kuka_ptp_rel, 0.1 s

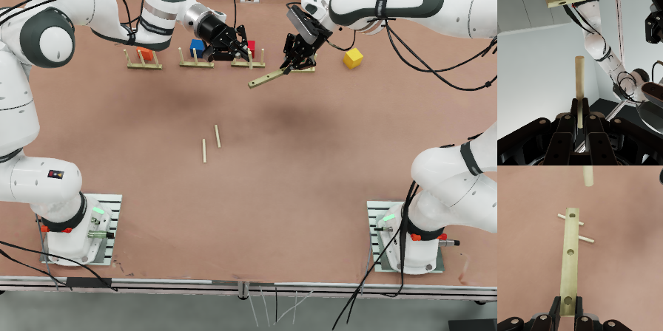R joints -39 28 76 -119 13 130 -94, 428 -118 243, -30 54 -79, 87 49 0, 17. L joints -2 38 -32 -96 -69 87 -42, 382 3 350, -70 -71 8, 71 -67 20, 7. Camera -315 0 1169, 40 -1 -91, 2 -100 2

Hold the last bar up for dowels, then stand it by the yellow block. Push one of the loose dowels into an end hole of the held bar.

R: GRIP(0.0)
L: PTP_REL {A1 -0.31, A2 0.33, A3 0.08, A4 0.21, A5 0.23, A6 0.07, A7 0.07}
L: GRIP(0.4)
